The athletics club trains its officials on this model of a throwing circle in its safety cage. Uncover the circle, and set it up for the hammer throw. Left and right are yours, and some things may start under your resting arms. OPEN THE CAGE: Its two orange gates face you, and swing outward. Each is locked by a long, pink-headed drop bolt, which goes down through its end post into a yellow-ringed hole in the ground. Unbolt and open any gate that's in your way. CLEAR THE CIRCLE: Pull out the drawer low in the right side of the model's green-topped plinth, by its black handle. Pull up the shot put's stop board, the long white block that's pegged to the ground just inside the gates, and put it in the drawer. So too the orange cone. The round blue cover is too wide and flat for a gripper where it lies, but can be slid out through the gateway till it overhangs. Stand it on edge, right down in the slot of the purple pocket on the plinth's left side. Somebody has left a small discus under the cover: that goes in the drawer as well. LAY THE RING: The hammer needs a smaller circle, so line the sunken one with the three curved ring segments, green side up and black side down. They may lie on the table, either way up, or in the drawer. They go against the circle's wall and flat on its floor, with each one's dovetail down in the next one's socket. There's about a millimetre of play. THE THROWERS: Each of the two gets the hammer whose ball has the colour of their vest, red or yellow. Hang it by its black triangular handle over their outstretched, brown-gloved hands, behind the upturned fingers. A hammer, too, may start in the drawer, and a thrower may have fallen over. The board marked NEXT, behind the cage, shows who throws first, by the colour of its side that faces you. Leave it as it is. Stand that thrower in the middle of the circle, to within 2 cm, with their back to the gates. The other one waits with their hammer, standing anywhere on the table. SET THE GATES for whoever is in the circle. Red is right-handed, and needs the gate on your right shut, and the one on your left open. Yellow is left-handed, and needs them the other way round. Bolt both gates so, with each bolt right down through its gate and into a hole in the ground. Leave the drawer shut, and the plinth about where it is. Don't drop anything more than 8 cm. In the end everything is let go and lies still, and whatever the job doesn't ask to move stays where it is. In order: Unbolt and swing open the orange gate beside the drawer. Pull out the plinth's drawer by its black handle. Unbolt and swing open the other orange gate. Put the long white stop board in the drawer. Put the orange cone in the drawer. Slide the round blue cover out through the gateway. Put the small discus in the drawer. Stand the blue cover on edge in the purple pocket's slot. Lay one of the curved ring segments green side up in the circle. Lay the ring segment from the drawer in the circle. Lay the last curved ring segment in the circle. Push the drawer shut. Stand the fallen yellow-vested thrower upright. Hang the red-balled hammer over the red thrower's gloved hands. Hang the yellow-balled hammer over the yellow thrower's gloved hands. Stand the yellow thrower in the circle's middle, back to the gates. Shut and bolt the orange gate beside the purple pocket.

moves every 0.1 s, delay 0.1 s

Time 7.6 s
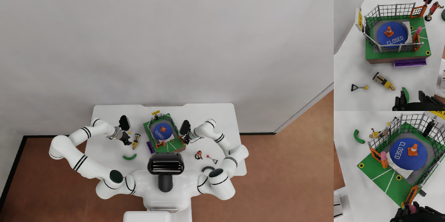C561 R524811367468594511534500594014e586754325 L434795360525596510538500407034e387689313

R500506500
R500504500
R500502501500500500517e497505498
R500501501500500500517
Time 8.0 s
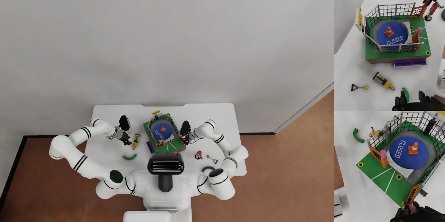C561 R524813367468594511533500594016e586755325 L434795360525596510538500407034e387689313

R500500500500501500512
hold
hold
hold
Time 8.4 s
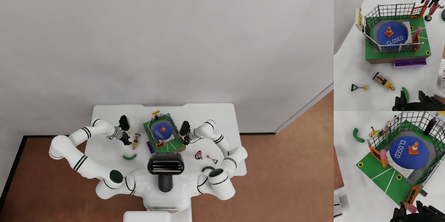C561 R524813367468594511534500594029e585756325 L434795360525596510538500407034e387689314

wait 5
R501488501500499500500 L514503501
R501476502501498500500 L529505503
R500470505502497500500 L539505503
R500482503 L524503502
R501490508503495498500 L523504501
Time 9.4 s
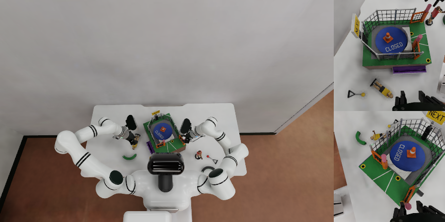C561 R524805367468594511532500595029e586752328 L444797361525596510539500408034e390690320

R503492511505491497500 L529506502e510512520
R505492514506490497500 L539505502e514515524
R502495509504494498500 L524504500
R501502510504494498500 L523504501
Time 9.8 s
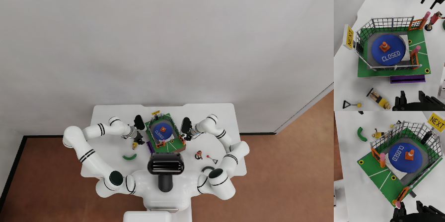C561 R526802371470594513522493597029e586749330 L454798362525596511540500408034e394694326

R503508514505491498500 L529506503
R505511516505491497500 L537506503
R503507509503495498500 L524503501
R502511508503495498500 L523503501e513512513
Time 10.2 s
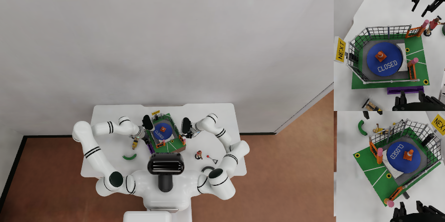C561 R527805376471594517510486598029e587749330 L466801363525596510539500408034e402697335

R502518512505491497500 L529506503e519515517
R503522513505491497500 L537507502
R502513508503495499500 L523504500
R501516507502495498500 L523504501
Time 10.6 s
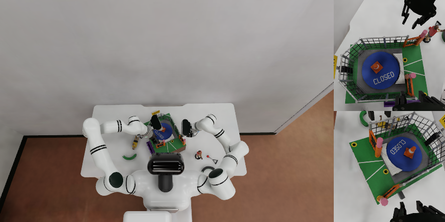C561 R528811381472594520498479598029e586751329 L478802364525596510538500408034e410701341

R500523510504492497500 L529506503
R500527511505491497500 L537506502
R500516507503495498500 L522504500
R498520506503494498500 L507501499e504507503
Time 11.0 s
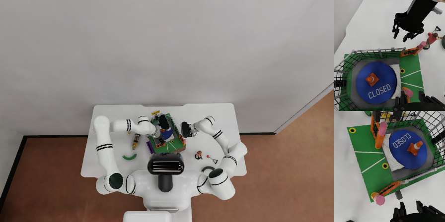C561 R528819385473594522487474596029e585753328 L489804366525596510538500408034e419704345

R495527509505490497500 L500500501e498506500
R497529506504492497500
R498516504502496499500
R497514502502496498500
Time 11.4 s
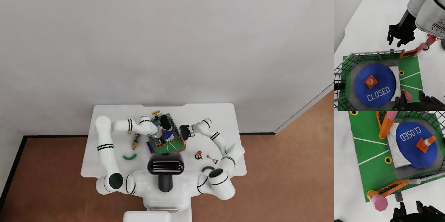C561 R527829388474593525476469592029e583756327 L490805366525596510538500407034e420705345

R495515502503495498500
R494515500502495499500
R497512501502496499500
R498510501501497498500
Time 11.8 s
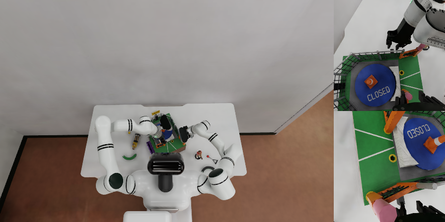C561 R525833389474593526470466589029e581758326 L490805366525596510538500407034e420705345

R498509501501498499500
R497506502501497499500e494505498
R497506501501497499500
R499507500
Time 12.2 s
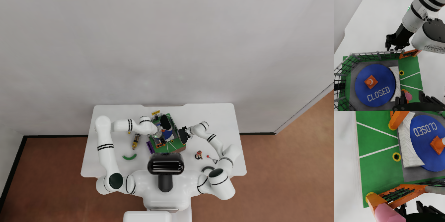C561 R524837389474593527466465587029e579759326 L490805366525596510538500407034e420705345

R499507501501498499500
R499504500
hold
hold
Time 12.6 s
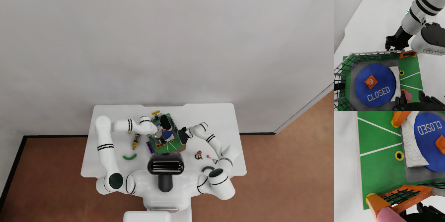C561 R524839389475593527464465586029e578760325 L490805366525596510538500407034e420706345

hold
R499507500 L498510500
R500514500 L496520500500499500500
R501518498 L496523498
R501518498 L500521498
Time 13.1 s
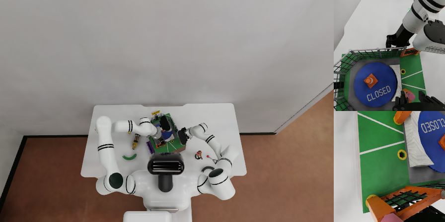C561 R524842390475593527463465586029e577761325 L489808366525596511538500408034e420708346

R500510499500500501478 L501512499499500499474
R501503499500501500478 L500504499499500499474e497508500
R500500501500501500487 L500500501500499500486
R500500501500500500487 L500500500500500500494
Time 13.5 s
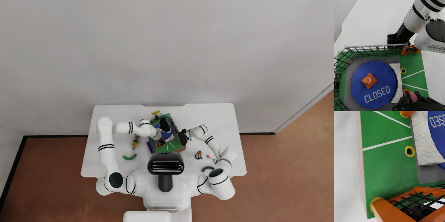C561 R524846389475593527464465586021e576762324 L489814366526596510539499408014e420712346

R500500501500500500487 L501500499500500500494
L500500500500500500494
R508500504 L500491500
R515500508 L500482500
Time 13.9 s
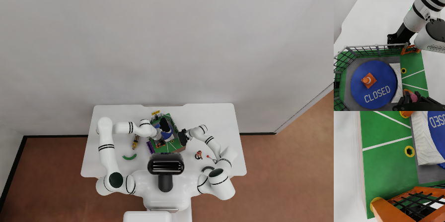C561 R524846389475593527464465586021e577762324 L489813365525596510538499408014e420712346

R526500513 L503486491
R532500516 L504495482
R535500518 L502499476
R535500517 L499499477
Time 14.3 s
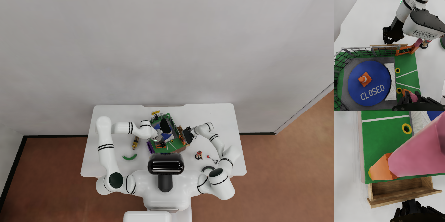C561 R534846394474593527463465586021e580760325 L490809360525596510539499408014e420709346

R534500517 L494499478
R534500517 L490499479e488504497
R532500516 L487500482e485505496
R527500514 L486500486
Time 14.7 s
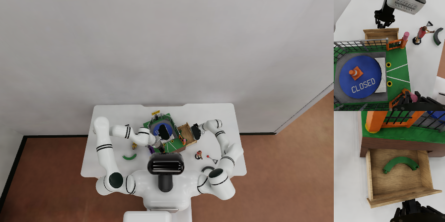C561 R548846400474593527463465586021e581756328 L487809351526596510538500408014e417708345

R521500511 L488500490
R511500507500501500514 L487500493
R503500503500501500510 L487500494
R501500502501500500507 L488500495
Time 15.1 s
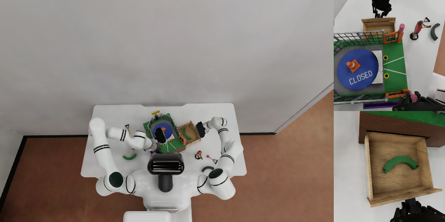C561 R555846403475593527464465587026e581754330 L482809347526596510538500408014e412708343

R498498502 L493500498
L497500500
Le497504499
L499503500e497508500
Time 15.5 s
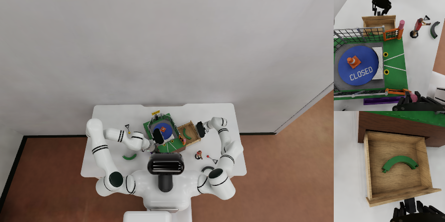C561 R554846404474593528464464586030e581754330 L480809346526596510538500408014e410708342

L499506499
L500507500
L500507500
L500507500
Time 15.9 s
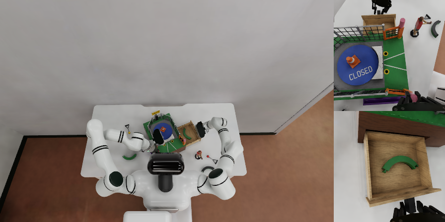C561 R554846404474593528464464586030e581754330 L480811346525596510538500408014e409711342

L500507500
L500504500
L500501500500500500517
L500500500500500500517
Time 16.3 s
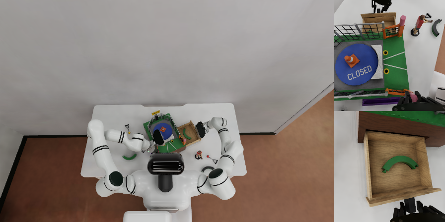C561 R554846404474593528464464586030e581754330 L480813346525596510538500408016e410712342

L500500500500500500512e498505499
Le498505499
hold
hold
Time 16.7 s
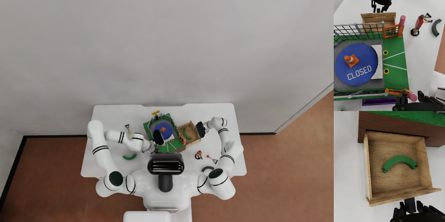C561 R554846404474593528464464586030e581754330 L480813346525596510538500408029e409713342

hold
hold
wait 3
R495481497498500498500 L495483501
R490462494496500497500 L489465502501500502500
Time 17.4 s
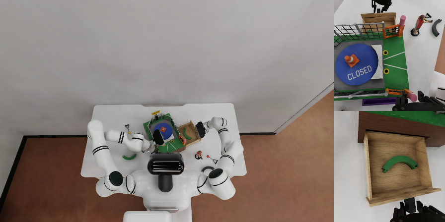C561 R554845403475593527465465587030e581753330 L480812346525596510538499407029e408712341

R484462493496497495500 L476473506502499503500
R481469492496497495500 L467488507502500504500
R477472491496497495500 L462495506501498505500
R486481495497498496500 L475496504500498503500
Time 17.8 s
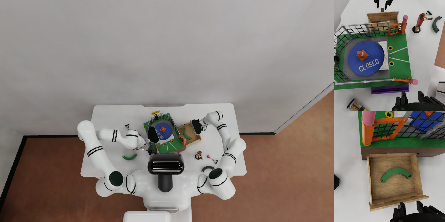C561 R547831399480596520463474589030e583748333 L470803348521597512537503407029e403703337

R484481495498498497500 L475497504500499503500e484497487
R482477491497499497500 L469497506501499503500e480496483
R476472491498497497500 L462498506501497504500
R484482494499498497500 L474498503500498503500
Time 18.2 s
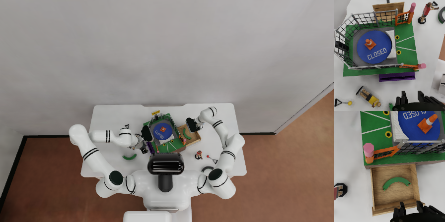C561 R540822395484597515462480590030e581744337 L458802349516598513538506407029e396701331

R483483494499498497500 L475497504500499503500
R479480490498499497500 L468497505501499503500
R471475490498498498500 L463496507501497504500
R481484493498498498500 L475497504501497503500
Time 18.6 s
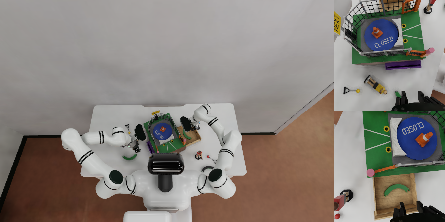C561 R534815392487598513461483591030e577740340 L448801351513598513537508408029e391698325

R480486492499498498500 L475497505501498503500
R475484488498499497500 L469497505501500503500
R468482487498498497500 L463496507501498504500
R479488492 L475497504501497503500
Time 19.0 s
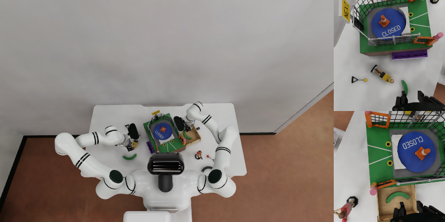C561 R524808387490599509460488591030e570737344 L434800353507599515537511408029e387694318

R479495490499498498500 L475497504501498503500
R473498486498499497500 L468496505502499504500
R465497484498498497500 L462495506502498505500
R478498491499498498500 L475496504501499503500
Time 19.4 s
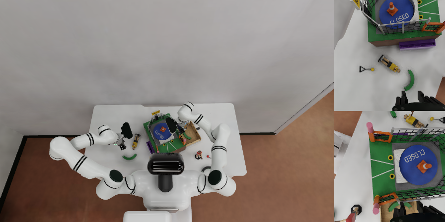C561 R514805382493600506460492591030e561735347 L423799355502599517537515408029e385691312

R480507491499498498500 L490498502
R477516489498499497500
R471517487498498497500
R481511492
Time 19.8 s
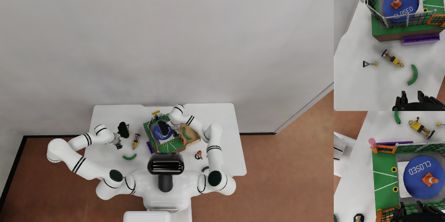C561 R504809377496600503458496591030e552735347 L418798356500598517538516409029e385689310

R486511494499499498500
R490514496
R489514496
R492511497
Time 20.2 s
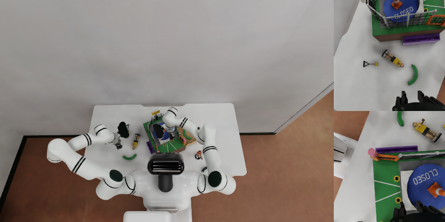C561 R499815374498600501458498591030e545737346 L418798356500598517538516409029e385689310

R493508498500499499500
R494507499
R495505499
R496505499500499499500
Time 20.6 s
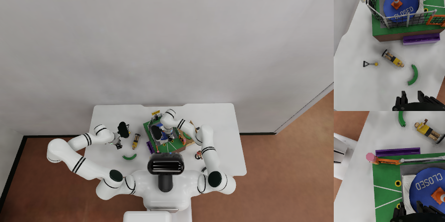C561 R497818373499600500458499591030e542738345 L418798356500598517538516409029e385689310

R495505499
R495505499
R496504500
R498502501
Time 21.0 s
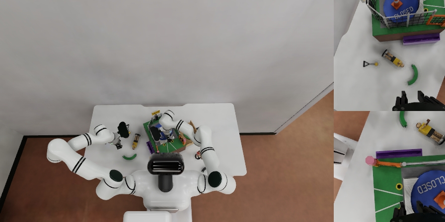C561 R495821372499600500458500591030e541739344 L418798356500598517538516409029e385689310

hold
hold
hold
hold
hold
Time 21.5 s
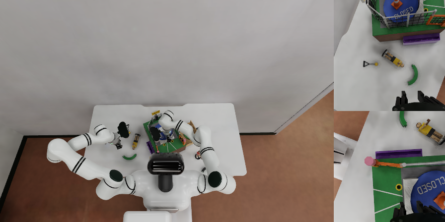C561 R495821372500600500458500591030e540739344 L418798356500598517538516409029e385689310

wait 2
R500507500
R500515500
R500519499
R501519499
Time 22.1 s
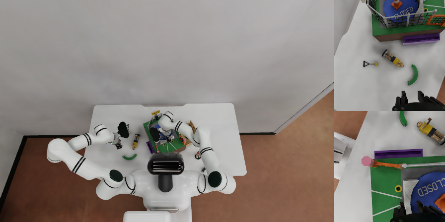C561 R494824373500600501457499590030e539740343 L418798356500598517538516409029e385689310

R501512499499501499470
R502505499499501499470
R500500500500500500483
R499499499500500500490
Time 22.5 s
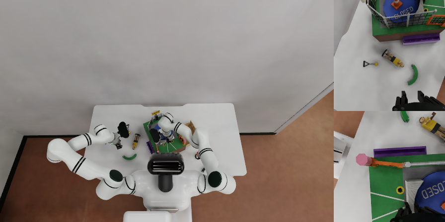C561 R495828373501600500457500590011e538741342 L418798356500598517538516409029e385689310

R500500500500500500490
R500500500500500500490
R500495500
R500490500
R499487500
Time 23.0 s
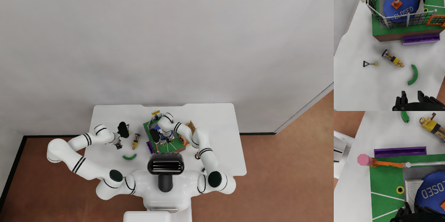C561 R495828373501600500457500590011e538741343 L418798356500598517538516409029e385689310

R499487500
R499487500e505489506
R500487500e505488506
R500492501
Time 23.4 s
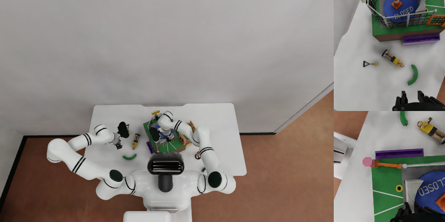C561 R495823372501600500457501591011e539738344 L418798356500598517538516409029e385689310

R501497500
hold
hold
hold
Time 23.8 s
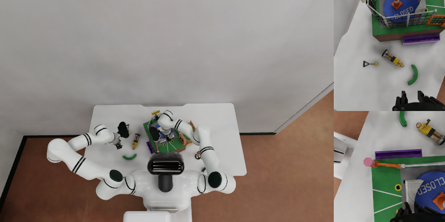C561 R494821373501600500457500590011e540736345 L418798356500598517538516409029e385689310

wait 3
R506479495
R511457489
R522453495
R531457501499500498490
R541464507498501497490
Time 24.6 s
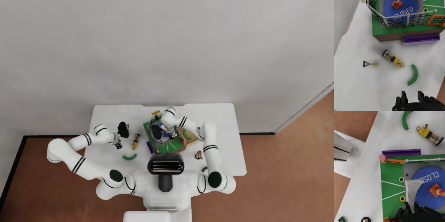C561 R501805370502600500457501590011e547731348 L418798356500598517538516409029e385689310

R543469509498499497490
R541483511
R536495510499500498490
R535500509
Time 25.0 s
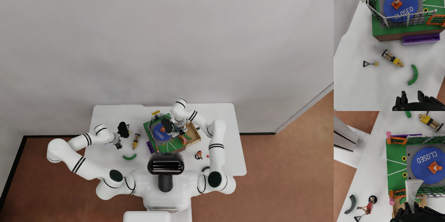C561 R518795374506600498456504590011e556725349 L418798356500598517538516409029e385689310

R521500505
R518510504499501499490
R522520506
R529524509
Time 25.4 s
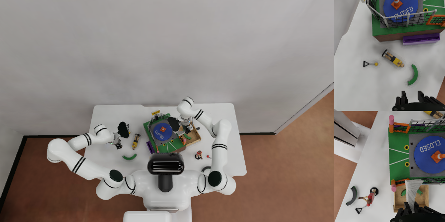C561 R527797377507600497455506589011e563725349 L418798356500598517538516409029e385689310

R518514505
R512519503
R511529504499500501490
R515535503499501501490
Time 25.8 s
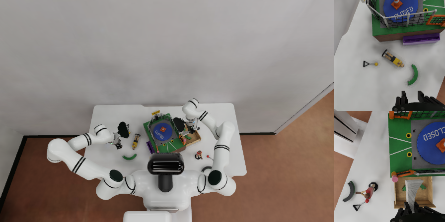C561 R535805379507600497456506589011e567729347 L418798356500598517538516409029e385689310

R509522501
R506523500
R504531501500500502490
R508537499
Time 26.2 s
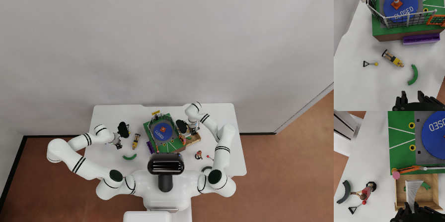C561 R538816380506600497456505590011e570735345 L418798356500598517538516409029e385689310

R505523499500501501490
R502524499501501502490
R501532500
R504538498500501501490
